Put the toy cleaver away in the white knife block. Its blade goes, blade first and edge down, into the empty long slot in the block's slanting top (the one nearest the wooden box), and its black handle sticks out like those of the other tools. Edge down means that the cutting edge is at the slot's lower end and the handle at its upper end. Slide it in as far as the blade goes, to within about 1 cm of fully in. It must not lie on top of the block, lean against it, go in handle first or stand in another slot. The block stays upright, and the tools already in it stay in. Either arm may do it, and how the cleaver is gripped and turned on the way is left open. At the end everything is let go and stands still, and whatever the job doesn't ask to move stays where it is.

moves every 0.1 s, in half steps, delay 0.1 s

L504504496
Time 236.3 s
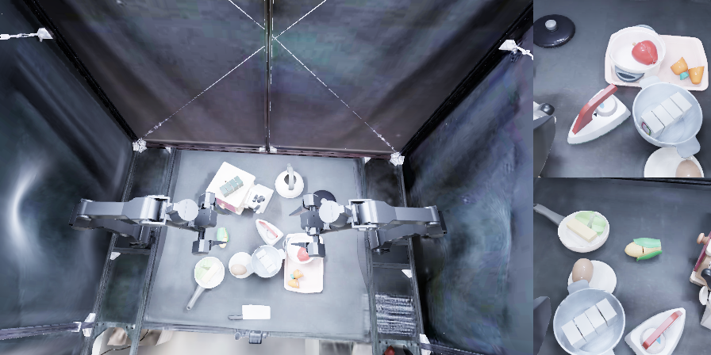C567 R519732305422562497496500600085 L470738308577564496496499400087

L517514486
L534530469500504500500
L548548449500506500500
L557564432499508501500
L558578414499508501500
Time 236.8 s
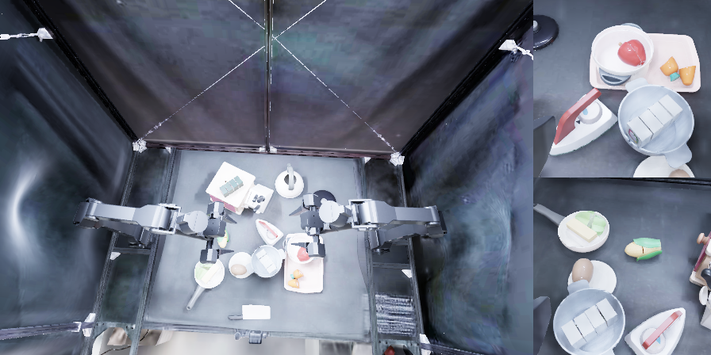C567 R519732305422562497496500600085 L477746300576564494492500400086

L552590400500508500500
L540602387500510500500
L526610378500510500500
L509612376499510499500
L493612377499510496500
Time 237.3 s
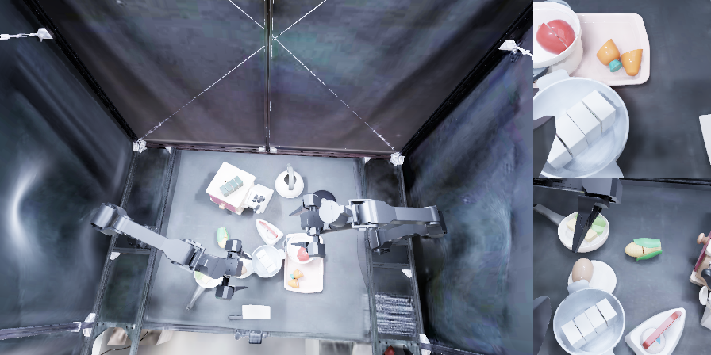C567 R519732305422562497496500600085 L486771273575565488484500401086

L476610385500510497500
L463602398500510497500
L458592412497510497500
L456580428497508497500
L459564445499506499500
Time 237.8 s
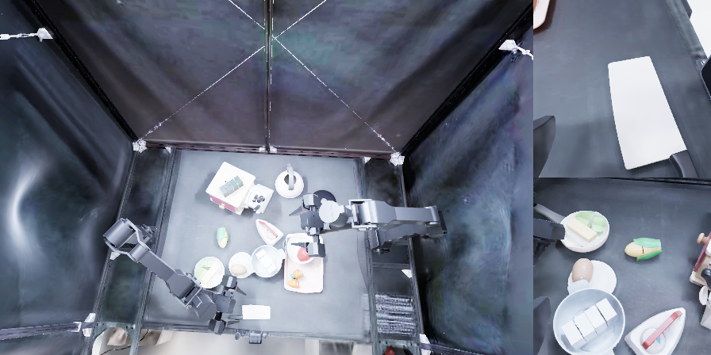C567 R519732305422562497496500600085 L479796248576562480475500403086

L468546462
L480526477499502499500
L492510492
L497502497
hold
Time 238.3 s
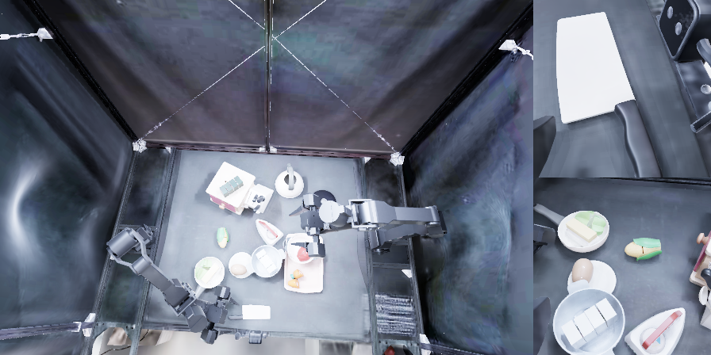C567 R519732305422562497496500600085 L473804241576561478472500404086

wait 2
L500504497500500500460
L500506494500500500460
L497506494500502500461
L499504496499502499483
L500508500
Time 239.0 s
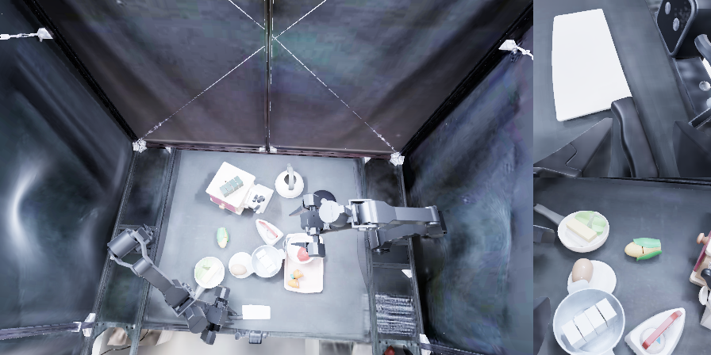C567 R519732305422562497496500600085 L472805240576561478472500404032

L500508500
L499510499
L499510499
L500510500
L499508499
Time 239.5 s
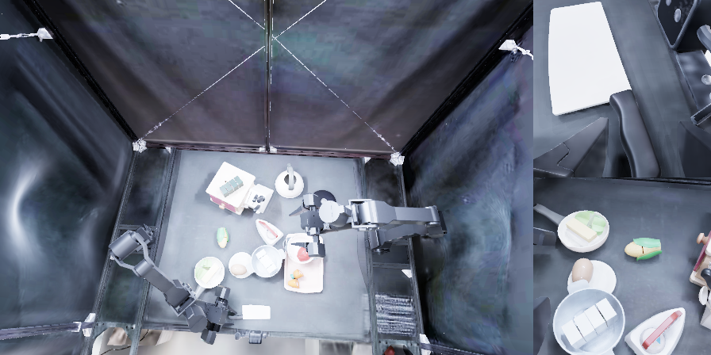C567 R519732305422562497496500600085 L472807240576561477472500404034

L500508500
L500508500
L499508499
L499508499
L500506500500500503466
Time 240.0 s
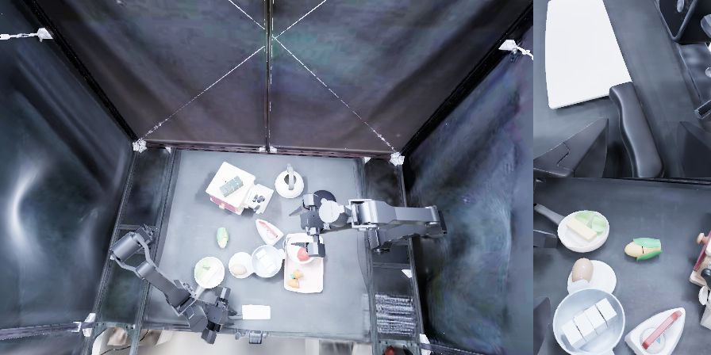C567 R519732305422562497496500600085 L472809240576561477472500404034

L500500500499500501466
L500498500500500500481
L499500499500500500488
L500498497500500500488
L501498499500500500488
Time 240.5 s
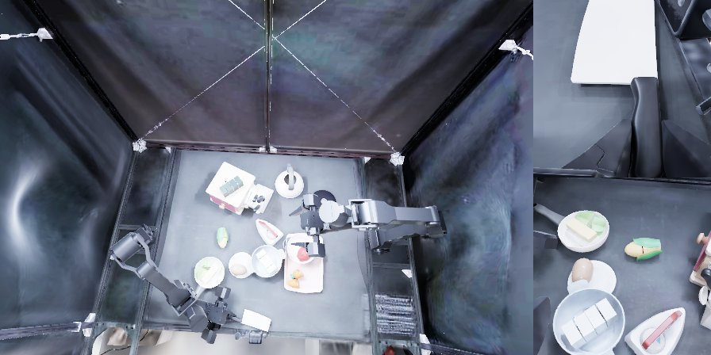C567 R519732305422562497496500600085 L472810240576561477472500404012

hold
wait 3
L500474506
L500446511500498500490
L500416525497494500490
L501404538493490501490
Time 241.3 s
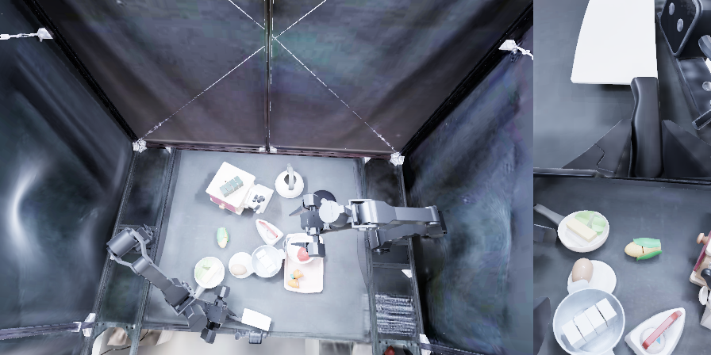C567 R519732305422562497496500600085 L472803242576561478473499404012

L503422540483482506490
L500448534473478510490
L500466531469478511490
L500470531469478511490
L500472531470478510490
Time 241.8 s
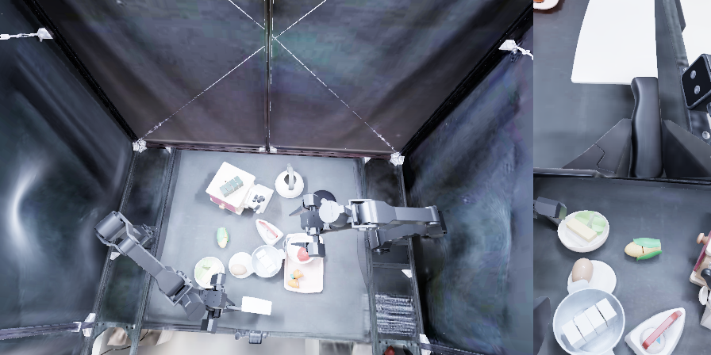C567 R519732305422562497496500600085 L473787250576562480490480402012

L500476534470476510490
L500476534470476510490
L500478537472476511490
L500476537472476511490
L500476540470474510490
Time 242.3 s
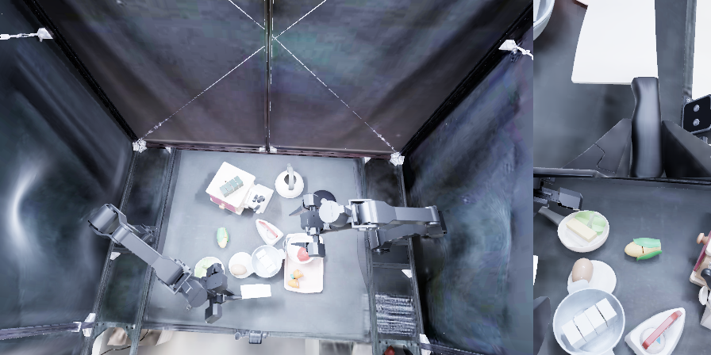C567 R519732305422562497496500600085 L473781258574564480513457411012

L500476540472474508490
L500476540472474508490
L501472541472474508490
L501474544472474508490
L501472544472474508490
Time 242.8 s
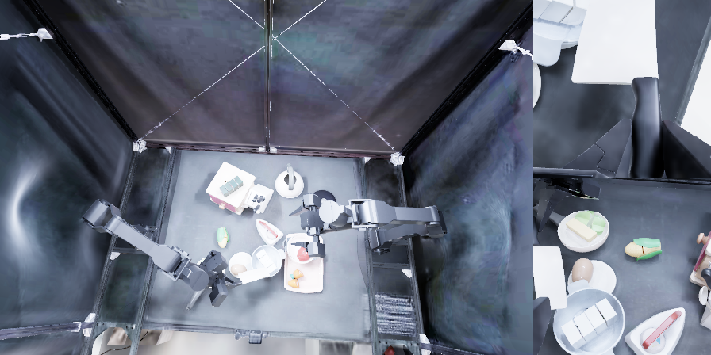C567 R519732305422562497496500600085 L473775268574565482537439430012

L501472544473472507490
L500472542473472507490
L500472545473472507490
L500472545473472507490
L501470547472472506490
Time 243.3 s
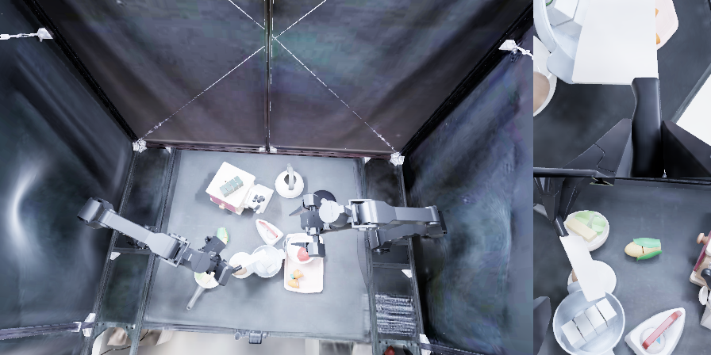C567 R519732305422562497496500600085 L473768279574566486555429457012

L501472547473470504490
L500472548475470506490
L501470547475472506490
L500470548473472504490
L500468548475470503490
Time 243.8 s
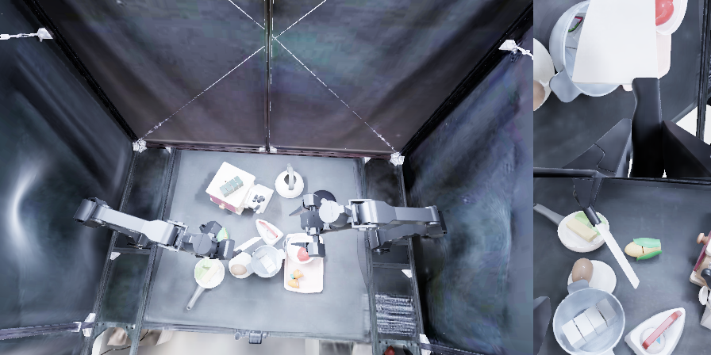C567 R519732305422562497496500600085 L474760290574566491566425490012

L500470548475470503490
L501470549475470503490
L500470548475470503490
L501468549476470501490
L501470549476470501490
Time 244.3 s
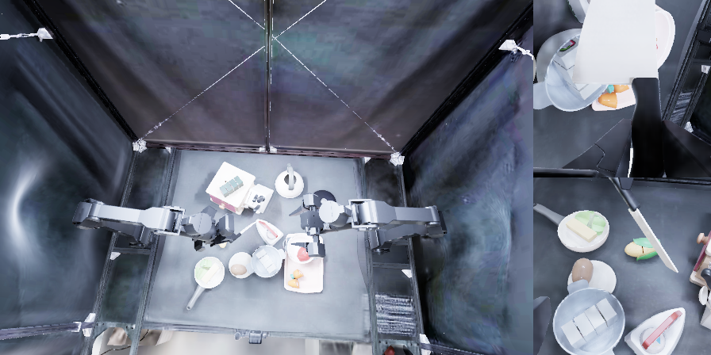C567 R519732305422562497496500600085 L474752302574567497565428524012

L501470549475470500490
L500468551475470500490
L501468552475470500490
L501468552476468499490
L503468554476468499490
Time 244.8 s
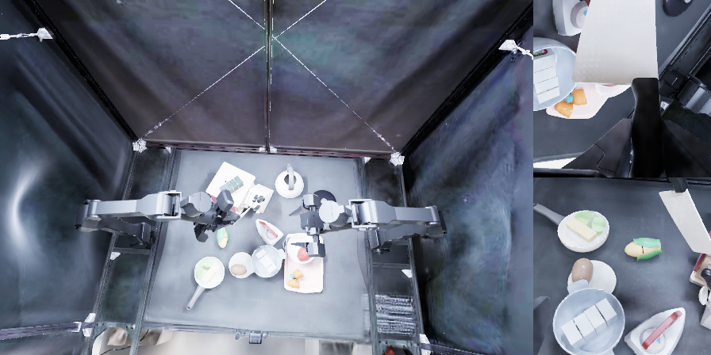C567 R519732305422562497496500600085 L475744315575567503554437555012

L501468552476470499490
L500472545479474499490
L501478535482480499490
L501488518492490500490
L500498506
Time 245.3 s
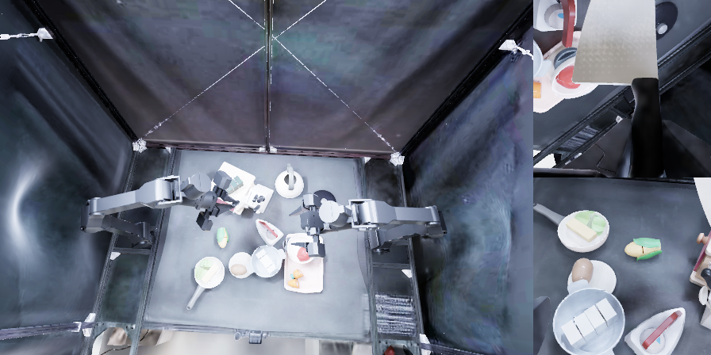C567 R519732305422562497496500600085 L475737326574567509539448576012

hold
hold
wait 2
L503512508500498497490
L504520513500496497490
L503522514500494497490
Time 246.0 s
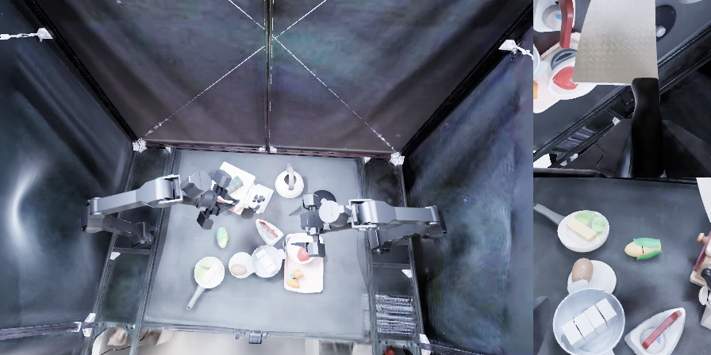C567 R519732305422562497496500600085 L476739327574567509537448577012

L504516513
L506516511500498497490
L503516511500498497490
L501516510499496499490
L503512506
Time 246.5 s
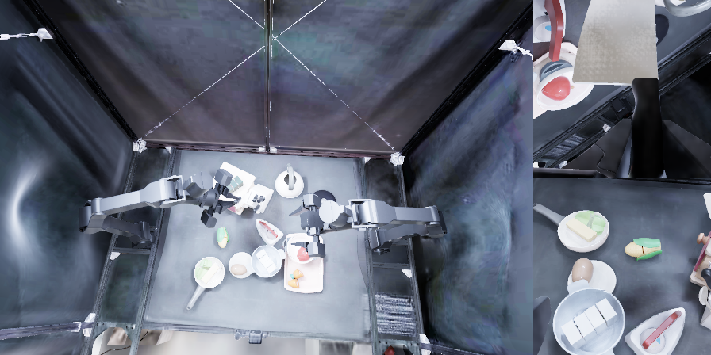C567 R519732305422562497496500600085 L477743330575565512534447578012

L503512506
L503510506
L503510506
L504510504
L504512504
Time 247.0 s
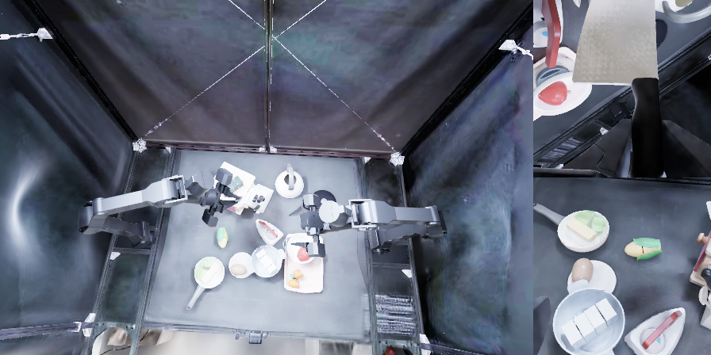C567 R519732305422562497496500600085 L477746332575565513533447578012

L503506503
L503506503
L503506503
L501510504
L503510503
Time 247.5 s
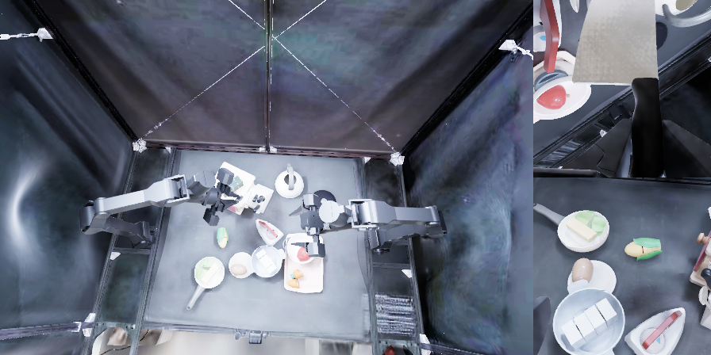C567 R519732305422562497496500600085 L478748333575565513533447578012

L503510503
L503508503
L504508504
L504508504
L503508503
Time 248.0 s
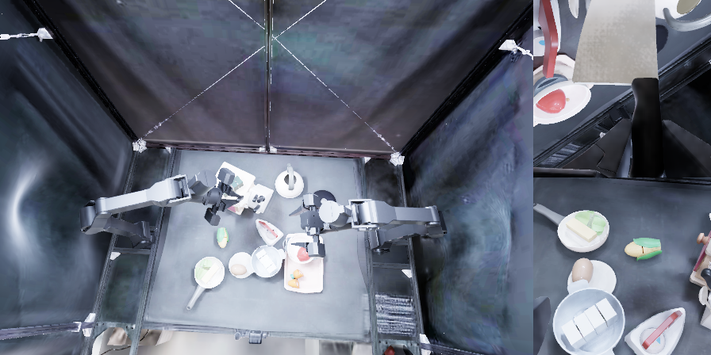C567 R519732305422562497496500600085 L478749334575565513533447578012

hold
hold
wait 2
L500502500500500497490
L500504500
L501506501
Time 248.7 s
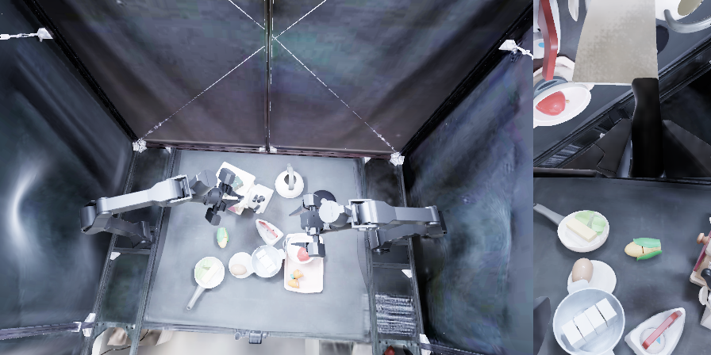C567 R519732305422562497496500600085 L479751335575564512532447578012

L500504503
L501504504
L501508504
L501504504
L501506504
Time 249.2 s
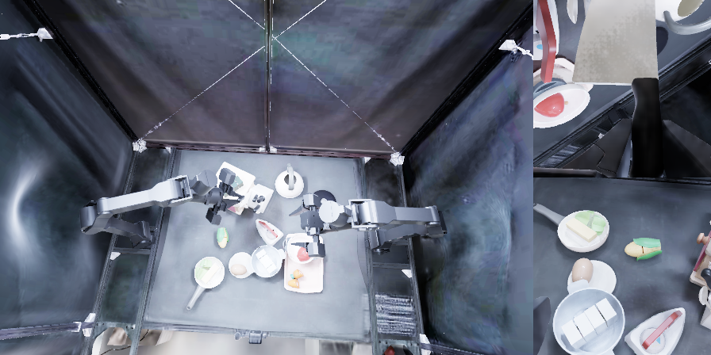C567 R519732305422562497496500600085 L479752335576564512532447578012

L501506504
L501506504
L501504501
hold
hold
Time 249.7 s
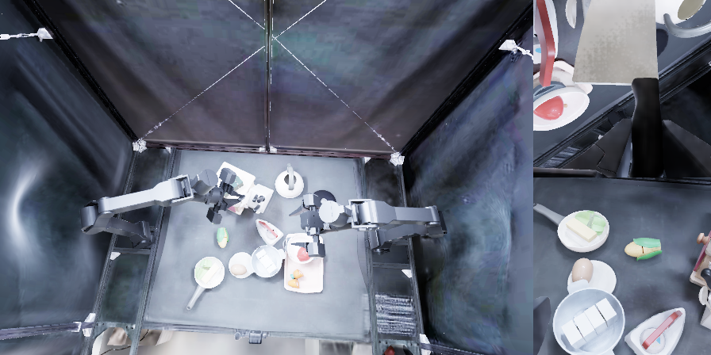C567 R519732305422562497496500600085 L479753336576564512532447578012

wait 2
L503510508
L507520513
L507526516
L507524516
L507524516
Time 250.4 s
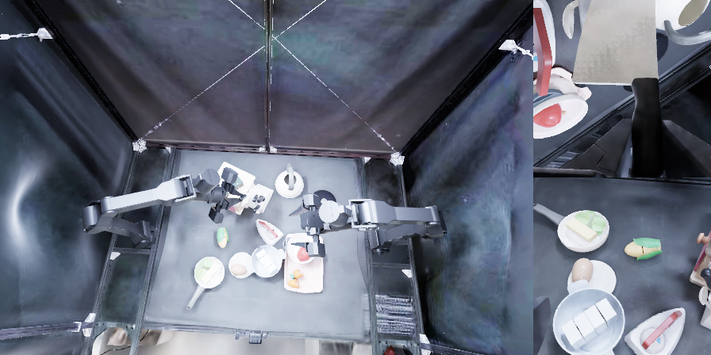C567 R519732305422562497496500600085 L480757338576564512532447579012

L506520511
L506520511
L507522513
L508522514
L506520511
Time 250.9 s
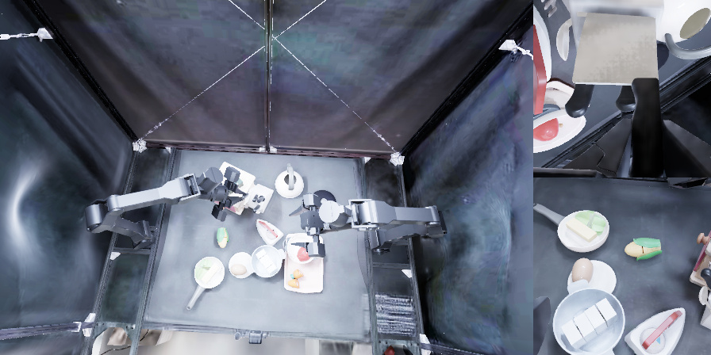C567 R519732305422562497496500600085 L482763341576564512532447579012

L506516511
L504516510
L504514510
L503512508
L504512507
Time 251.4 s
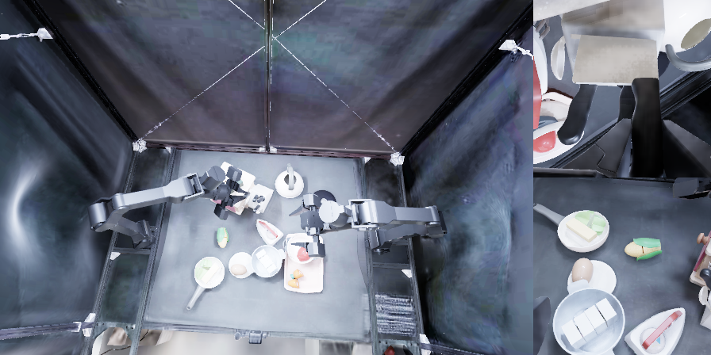C567 R519732305422562497496500600085 L483767344576564512532447579012

L503512508
L503510506
L501510504
L501508504
L501508504
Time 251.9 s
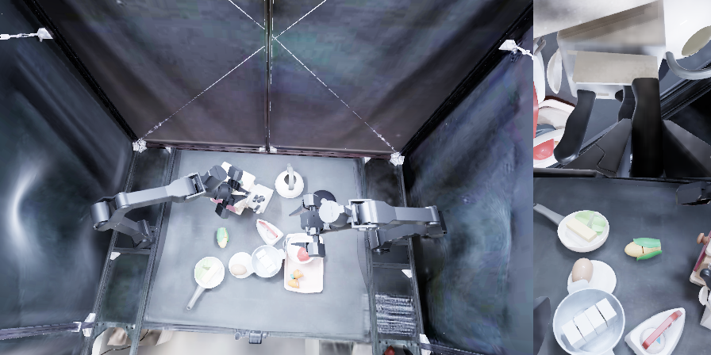C567 R519732305422562497496500600085 L483769345576564512532447579012

L503508506
L501508504
L501506504
L501508504
L503508506
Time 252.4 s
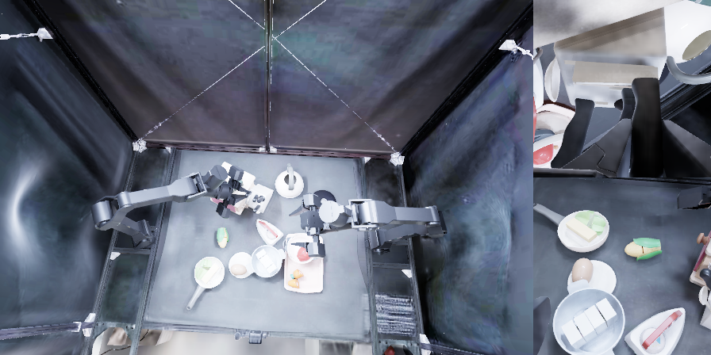C567 R519732305422562497496500600085 L484771346576564512532447579012

L503508506
L501510504
L501508504
L500504503
hold
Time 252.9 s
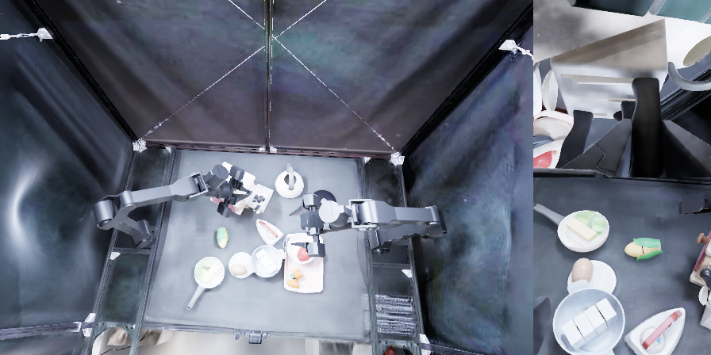C567 R519732305422562497496500600085 L484773347576564512532447579012

hold
hold
L500500500500502500519
L500500500500502500519
L500500500501500499518
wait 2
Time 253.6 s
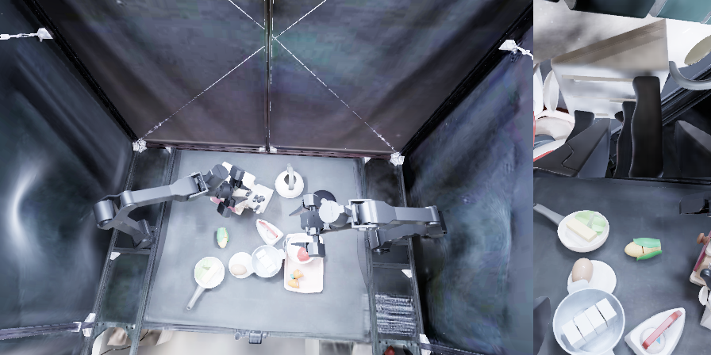C567 R519732305422562497496500600085 L484773347576564512532447578031

hold
L492488497
L483478491
L466454483
L455440477
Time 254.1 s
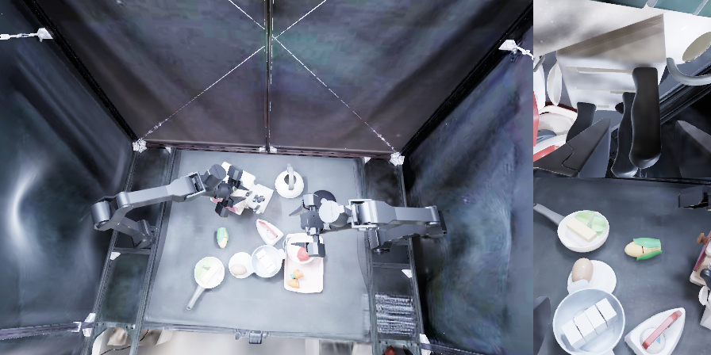C567 R519732305422562497496500600085 L482770346576564512532447578031

L449434474
L449434474
L469460486
L490486496
hold
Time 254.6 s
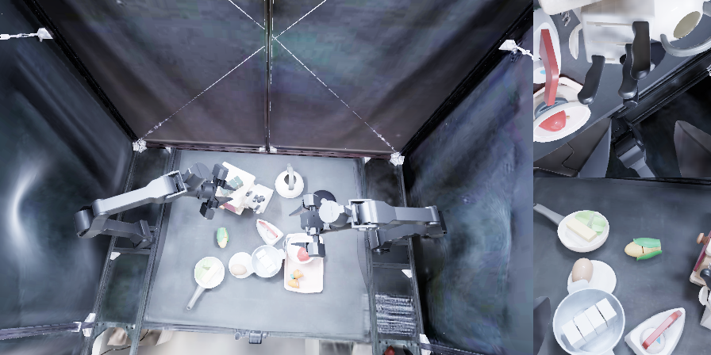C567 R519732305422562497496500600085 L472756341577563512532446578031

hold
hold
hold
hold
hold
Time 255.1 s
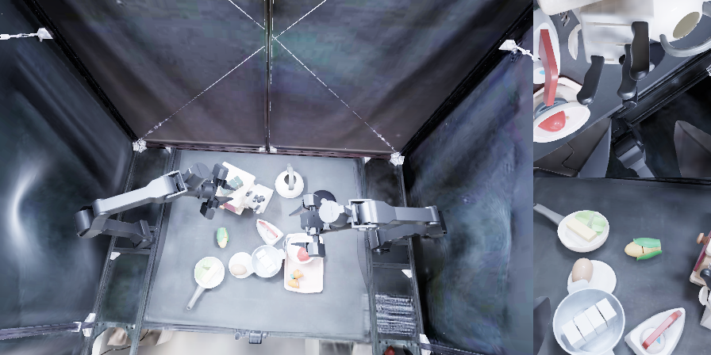C567 R519732305422562497496500600085 L472756341577563512532446578031

hold
hold
hold
hold
hold
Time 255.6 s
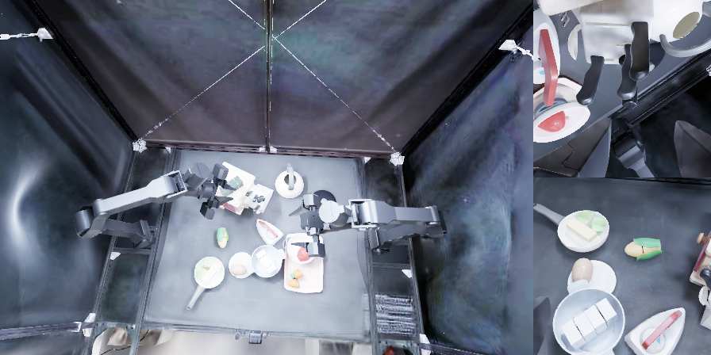C567 R519732305422562497496500600085 L472756341577563512532446578031

hold
hold
hold
hold
hold
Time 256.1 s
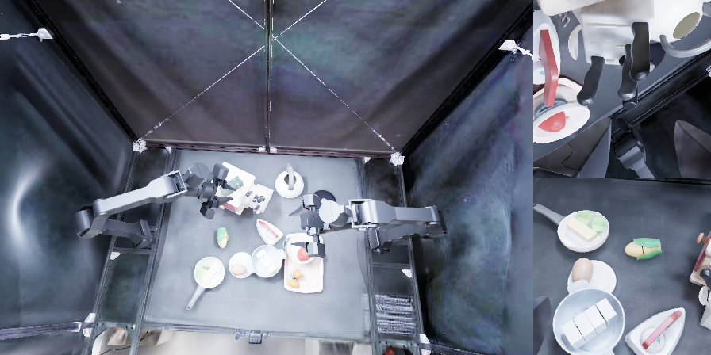C567 R519732305422562497496500600085 L472756341577563512532446578031

done
